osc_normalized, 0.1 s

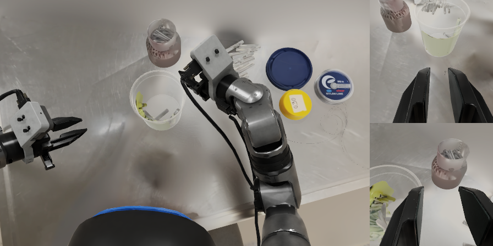R 368 -27 151, 61 61 -51, 71 -71 -1, 35. L 246 177 152, 45 -72 -52, -85 -53 1, 18. Camera 106 -21 700, 26 0 -96, 2 -100 0

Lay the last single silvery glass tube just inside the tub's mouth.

done
